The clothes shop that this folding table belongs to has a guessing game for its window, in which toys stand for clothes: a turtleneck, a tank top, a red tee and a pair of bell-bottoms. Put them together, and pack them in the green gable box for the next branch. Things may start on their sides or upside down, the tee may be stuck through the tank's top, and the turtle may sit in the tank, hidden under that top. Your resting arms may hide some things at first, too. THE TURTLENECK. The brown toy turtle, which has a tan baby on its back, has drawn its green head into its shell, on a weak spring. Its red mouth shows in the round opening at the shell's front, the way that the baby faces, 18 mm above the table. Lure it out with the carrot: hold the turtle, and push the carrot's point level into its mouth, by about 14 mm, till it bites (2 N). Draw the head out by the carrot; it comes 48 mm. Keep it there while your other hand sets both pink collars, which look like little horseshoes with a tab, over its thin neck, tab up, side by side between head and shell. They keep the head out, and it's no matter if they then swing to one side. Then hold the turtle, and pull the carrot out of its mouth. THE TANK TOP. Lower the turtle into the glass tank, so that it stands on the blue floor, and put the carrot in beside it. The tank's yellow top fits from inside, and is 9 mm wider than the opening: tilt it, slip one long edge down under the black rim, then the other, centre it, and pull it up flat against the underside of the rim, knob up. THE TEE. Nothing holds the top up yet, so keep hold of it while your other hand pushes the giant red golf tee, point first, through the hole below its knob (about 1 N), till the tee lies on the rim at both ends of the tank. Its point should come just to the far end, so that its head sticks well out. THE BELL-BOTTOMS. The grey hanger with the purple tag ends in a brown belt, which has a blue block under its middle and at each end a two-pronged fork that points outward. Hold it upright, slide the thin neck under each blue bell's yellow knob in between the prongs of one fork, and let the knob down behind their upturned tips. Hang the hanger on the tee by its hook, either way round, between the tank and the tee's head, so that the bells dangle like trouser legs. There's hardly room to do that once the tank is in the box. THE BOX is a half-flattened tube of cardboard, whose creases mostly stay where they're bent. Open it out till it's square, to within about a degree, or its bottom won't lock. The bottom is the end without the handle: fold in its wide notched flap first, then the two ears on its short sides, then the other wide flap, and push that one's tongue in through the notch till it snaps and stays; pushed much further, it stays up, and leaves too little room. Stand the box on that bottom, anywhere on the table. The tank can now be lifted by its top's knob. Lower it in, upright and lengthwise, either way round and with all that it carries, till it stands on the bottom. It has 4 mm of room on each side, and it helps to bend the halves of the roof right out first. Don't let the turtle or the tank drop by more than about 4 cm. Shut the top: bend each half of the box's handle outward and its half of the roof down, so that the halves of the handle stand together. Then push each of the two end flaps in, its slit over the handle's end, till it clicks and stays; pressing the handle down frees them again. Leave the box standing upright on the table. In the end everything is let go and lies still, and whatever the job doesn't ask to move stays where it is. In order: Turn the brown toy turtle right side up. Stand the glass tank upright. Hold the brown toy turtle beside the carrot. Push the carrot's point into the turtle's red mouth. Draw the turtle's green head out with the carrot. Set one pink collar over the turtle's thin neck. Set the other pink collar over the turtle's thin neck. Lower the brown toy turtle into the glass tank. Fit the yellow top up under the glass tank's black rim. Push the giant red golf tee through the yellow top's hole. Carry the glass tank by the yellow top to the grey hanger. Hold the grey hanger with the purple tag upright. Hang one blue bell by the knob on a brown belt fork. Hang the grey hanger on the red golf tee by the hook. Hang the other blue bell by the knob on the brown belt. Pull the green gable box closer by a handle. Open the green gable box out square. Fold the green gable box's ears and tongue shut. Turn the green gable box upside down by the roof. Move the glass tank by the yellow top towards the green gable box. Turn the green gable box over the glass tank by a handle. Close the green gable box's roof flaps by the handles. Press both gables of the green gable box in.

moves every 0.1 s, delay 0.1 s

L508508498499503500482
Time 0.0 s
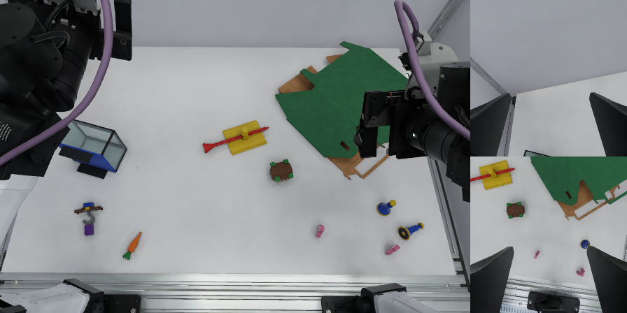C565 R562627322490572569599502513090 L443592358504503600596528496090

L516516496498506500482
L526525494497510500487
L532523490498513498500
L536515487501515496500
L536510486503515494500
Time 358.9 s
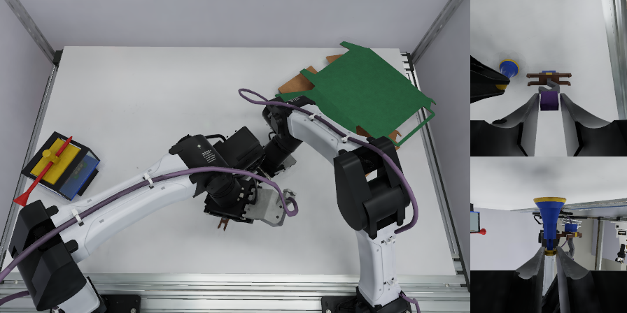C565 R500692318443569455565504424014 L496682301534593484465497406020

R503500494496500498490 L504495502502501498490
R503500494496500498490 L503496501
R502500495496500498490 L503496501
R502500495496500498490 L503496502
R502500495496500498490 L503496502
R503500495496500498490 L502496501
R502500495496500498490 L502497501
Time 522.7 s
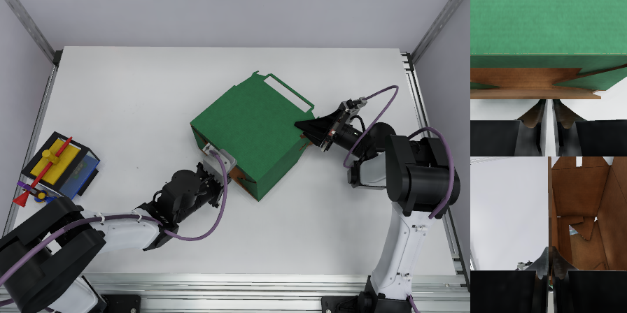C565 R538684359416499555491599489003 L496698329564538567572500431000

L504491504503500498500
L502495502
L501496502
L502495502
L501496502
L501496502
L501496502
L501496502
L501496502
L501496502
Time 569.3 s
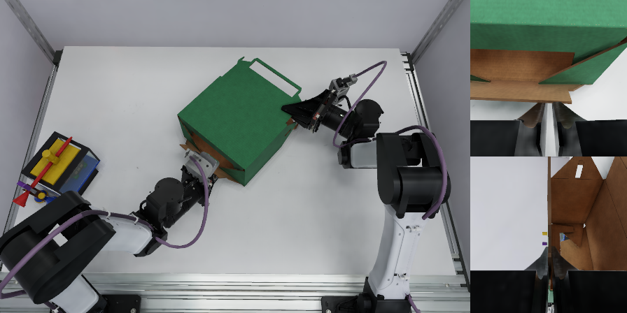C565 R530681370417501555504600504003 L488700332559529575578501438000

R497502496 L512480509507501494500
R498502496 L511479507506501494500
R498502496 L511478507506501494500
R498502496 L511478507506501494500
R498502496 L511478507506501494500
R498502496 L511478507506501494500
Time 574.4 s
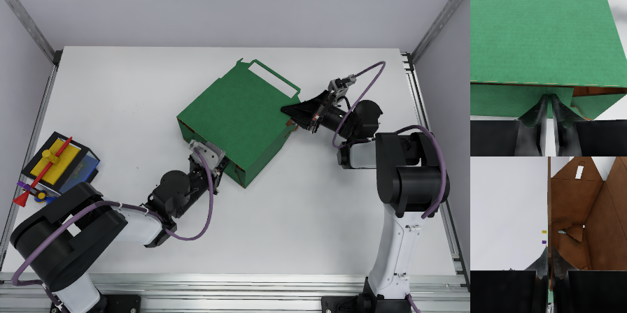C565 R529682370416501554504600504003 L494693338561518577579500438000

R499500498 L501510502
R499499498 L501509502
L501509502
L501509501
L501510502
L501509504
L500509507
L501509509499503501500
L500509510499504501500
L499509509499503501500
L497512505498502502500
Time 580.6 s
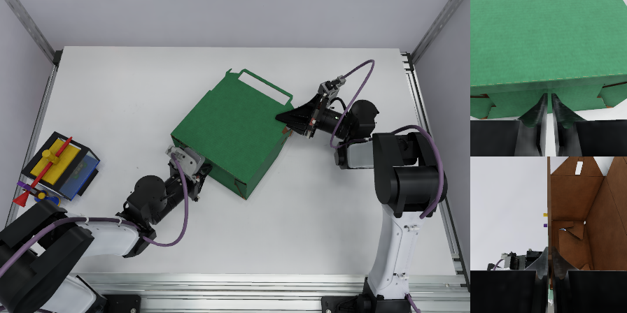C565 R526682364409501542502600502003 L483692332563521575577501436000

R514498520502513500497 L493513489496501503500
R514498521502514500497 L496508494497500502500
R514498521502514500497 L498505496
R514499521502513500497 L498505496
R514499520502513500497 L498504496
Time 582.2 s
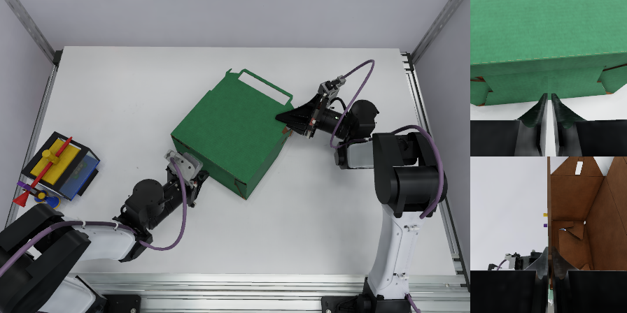C565 R526682364409501542502600502003 L481694330562525574576500436000

R514498521502514500497
R514499521502513500497
R514498520502513500497
R514499521502514500497
R514498521502514500497
R514498521502514500497
R511494517504512498497 L492497495499498501500
R509490514506511497497 L484493488497497502500
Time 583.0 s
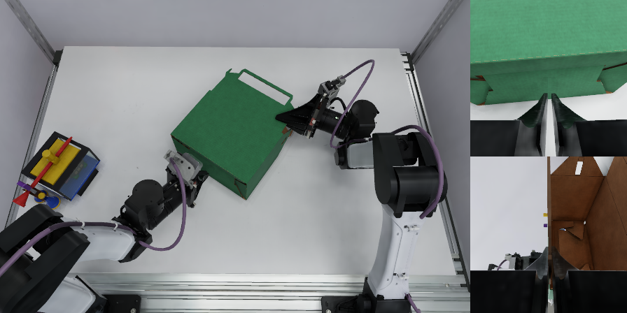C565 R526682364409501542502600502003 L481694329562525574576500436000

R506487512508510496497 L473489481495495504500
R504484509509509495497 L467487478493493505500
R504484508508509496497 L468496479491493507500
R503485507508508495497 L462505482486489508500
R503485507507508495497 L457512485482486509500
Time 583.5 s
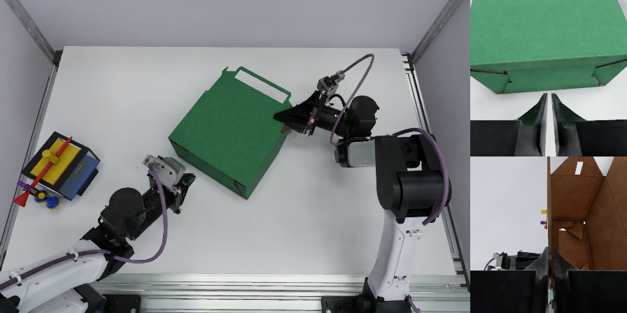C565 R524678362408502540506599509003 L472682322559524577580501440000

R504488508506509496497 L460515488482486508500
R503487507507509495497 L459507497483483505540
R503486506508508495497 L461500505484480502540
R501485505509508494497 L457492512484477500535
R500483504510508493497 L456486514486475499500
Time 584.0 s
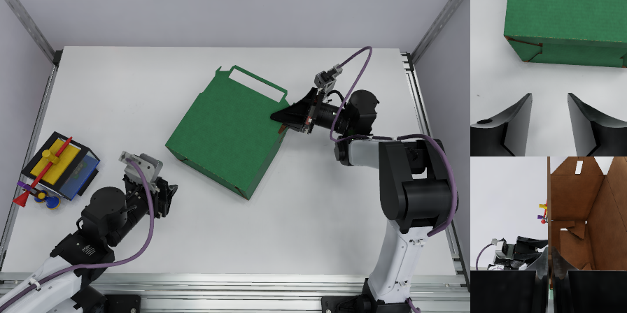C565 R520672359407504535511598518003 L455682321537541583592495461040

R500484505511508493497 L456484513486475498500
R500485505511508492497 L457485512486475498500
R500486507512509492497 L457485511486475498500
R500487507512510492497 L457485511487475497500
R499486508513511491497 L457486511486475497500
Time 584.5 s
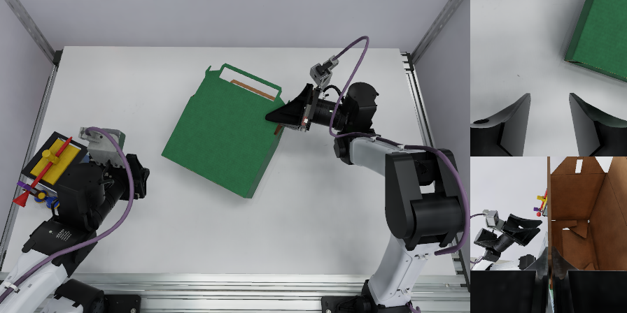C565 R517666355405506531516594530003 L440675326515550585599489489041

R500485510514512491497 L456487511486475497500
R501487512514513491497 L457486511486475497500
R502489514514513491497 L457485511486475497500
R506494518510514493497 L457485510487475497500
R509498521507514495497 L457485510487475498500
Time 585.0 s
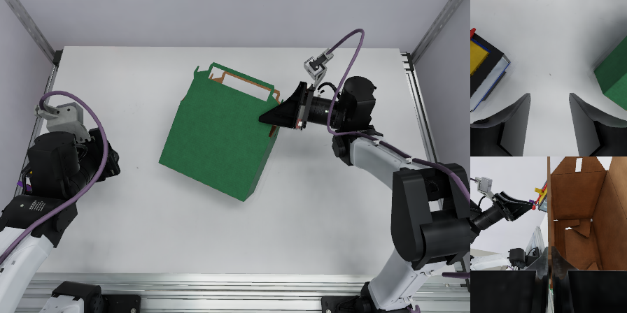C565 R512661350405508529521588544003 L421668332490562578596485525041

R511500523505515496497 L457488509487474498500
R511500524504515497497 L458490508488474499500
R511500523504515497497 L458495506489473500500
R511500523504514498497 L459498504490473501500
R511500523504514498497 L460502503492472503500
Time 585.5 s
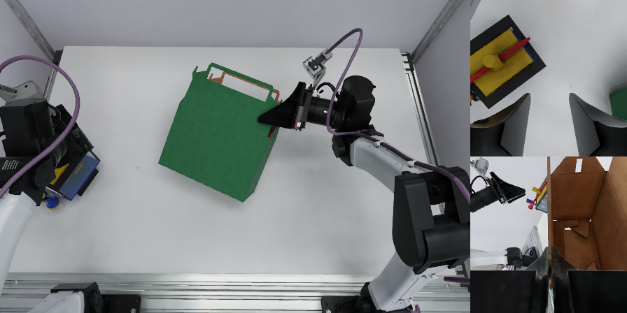C565 R513661350405509529522587544003 L407664335469571564583488554041

R511500523504514498497 L461505503494471504500
R511500523504514498497 L462508502496471506500
R511500523504514498497 L464507502498472507500
R511500523504514498497 L471504502499477507500
R511500523504514498497 L474501503500480506500
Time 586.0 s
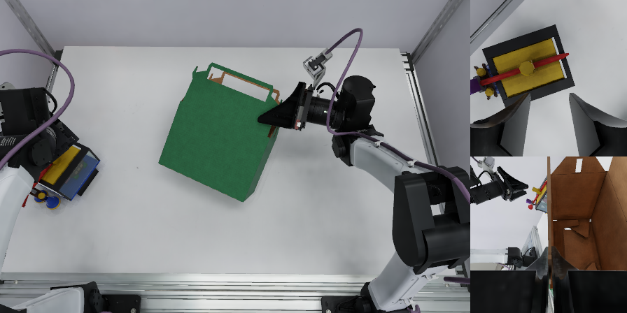C565 R513661350405509529522587544003 L397668335451572549567495574041

R511500523504514498497 L476499504500482506500
R511500522504514498497 L477499504500484506500
R509499519503512498497 L479500503499485505500
R507499516502510499497 L482500502499488505500
R506498514502509499497 L483499502499488504500
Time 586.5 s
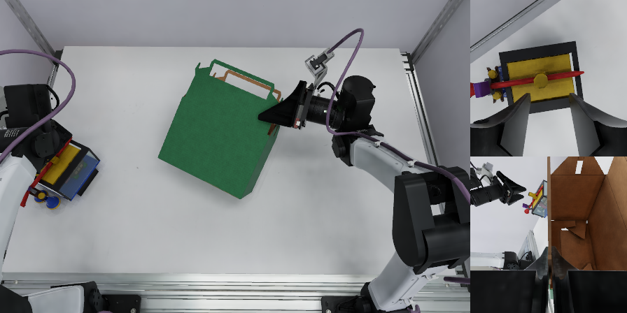C565 R513661352406509534525586545003 L392669335441570541555497583041

R506498513502508499497 L483500502499489505500
R506498512502508499497 L483500502499488505500
R506498512501508499497 L485500502498490504500
R506498512501508499498 L488498502498492504500
R506498511501507499497 L490497501499494503500
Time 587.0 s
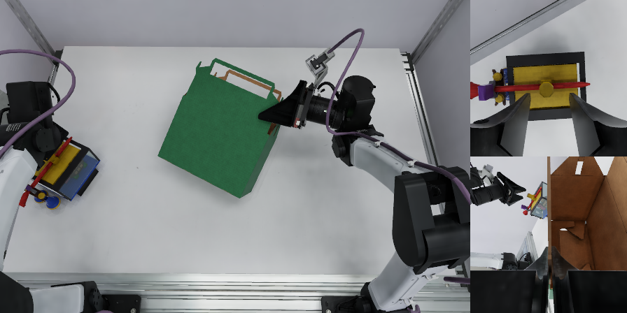C565 R513661353407510534525586545003 L389670336437568536548498588041

R506498511501507499497 L491497500499496503500
R506498511501507500497 L492498500498496503500
R506498511501507500497 L492498500498496503500
R506498511501507500497 L493498501498497503500
R506498511501507500497 L493498501498497503500
R506498511501507500497 L493498501498497503500
R505498510501507500497 L493498501498497503500
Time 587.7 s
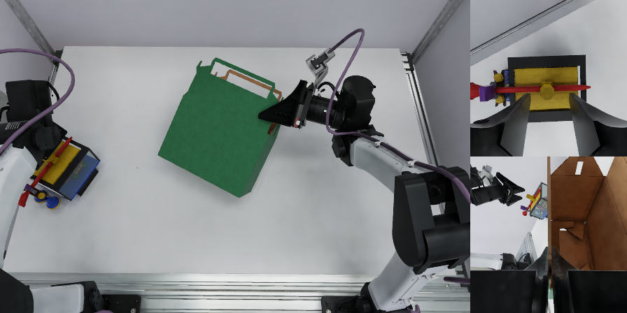C565 R513661353407510536526586545003 L388670336436568536547498588041

R504498508501505500497 L493498501498497503500
R503497505500503500497 L494498501498497502500
R501498502 L496499500
R501498501 L497500499
R501497501 L498500498
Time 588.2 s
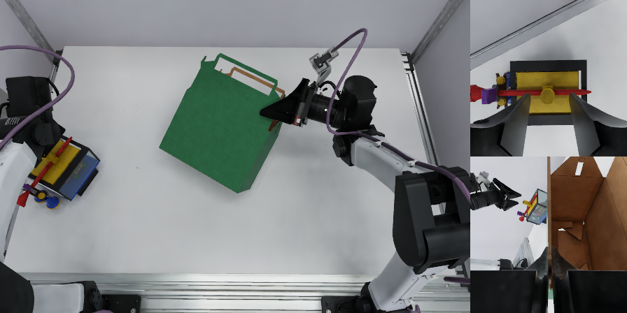C565 R514661355409510539528585544003 L387669336434567533545501589041

R501497501
R501498501
R501498501
R501497501
R501498501
R501498501
R501498501
R501497501
R501497501
R501498501
R497493498503501498497
R494489495507500496497
R490484490511500493497
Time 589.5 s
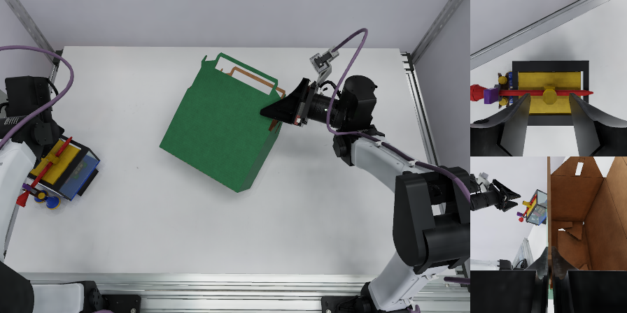C565 R514661356409510541530584545003 L387669336433567532544501590041

R487482487514499492497
R481484482516498489497
R479488480517497488497
R479495477518498486497
R480500477520498484497
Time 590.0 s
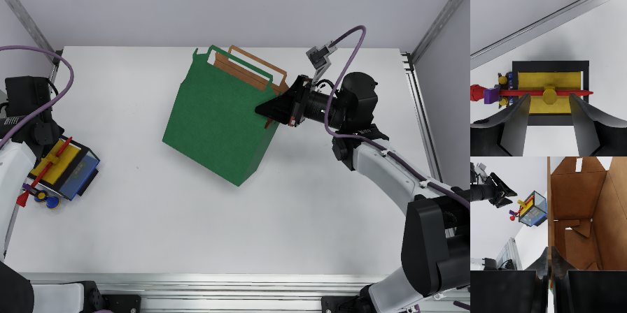C565 R509652350410510542537569562003 L387669336433567532544501590041

R480506475521499483497
R480508475522499482498
R482511475522500483497
R483513475522501483497
R485514476522501484497
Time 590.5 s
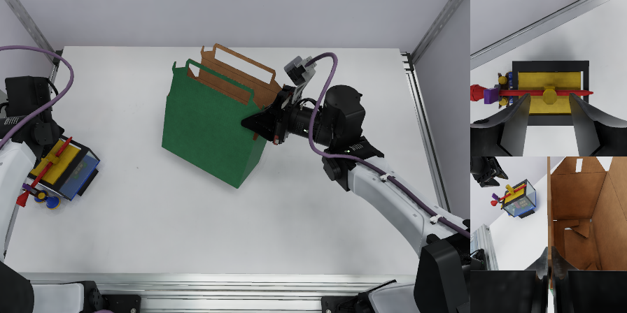C565 R501652339411515544546539580003 L387669336433567532544501590041

R485514476522501484497
R485513477523502485498
R486513477523502485498
R486513478524502485497
R487514481524503485497
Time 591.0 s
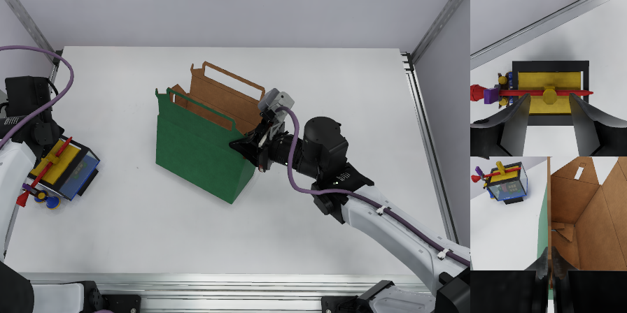C565 R495655328413517546548513587003 L387669336433567532544501590041

R488516483525504485497
R489517484526504484497
R490518485527504484497
R491517487526505485497
R495512493521505488497
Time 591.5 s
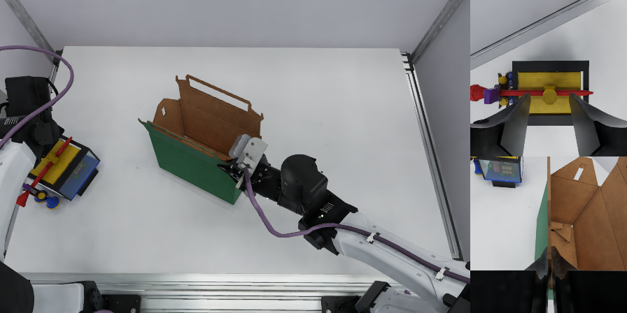C565 R489661319415518550546479586003 L387669336433567532544501590041

R497509496519505491497
R497506498517504492497
R496508496515503493497
R494509494513502493497
R495508496510502495497
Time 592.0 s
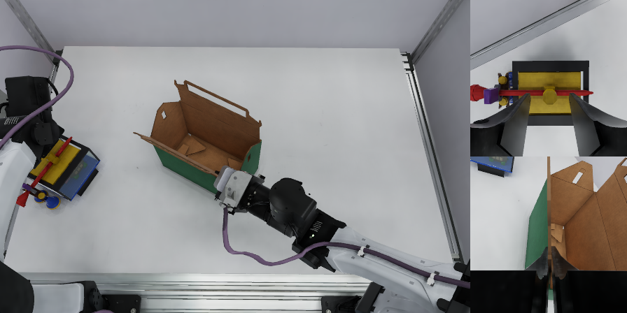C565 R488663316418516555545459579003 L387669336433567532544501590041

R494509496509502495497
R494509496509501495497
R493510495509501495497
R494510495508500495497
R495509497505500497497
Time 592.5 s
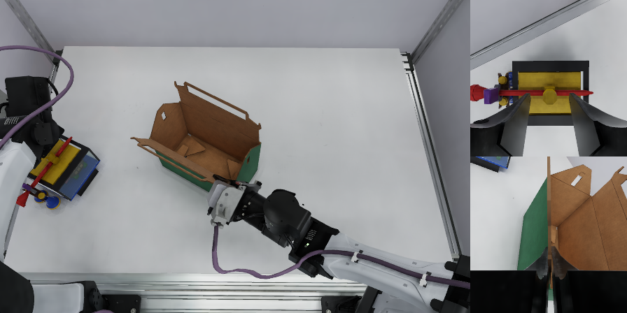C565 R487664314420515558544449574003 L387669336433567532544501590041

R496508498503500498497
R496508498
R496508498
R496509498
R496509498
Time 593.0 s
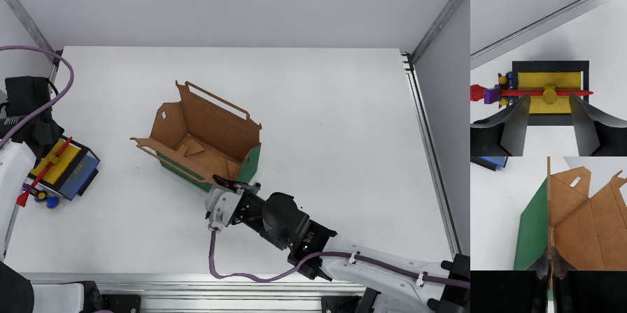C565 R487664314420514558544447573003 L387669336433567532544501590041

R496509497
R496509497
R496509498
R495509498
R495509498
R495509498
R496508497
R496508497
R496508497
R497507498
R497507498
R498507498
R498507498
R497508497504499497497
R497509497507500494498
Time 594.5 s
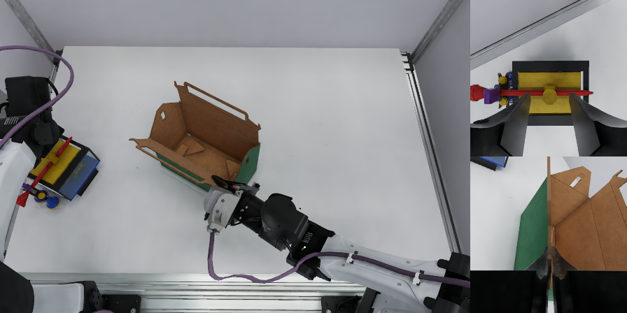C565 R486665314420514558544447573003 L387669336433567532544501590041

R496511495513500491497
R496512495518500488497
R496514495521500486497
R496514495523500484497
R497515495523501483497
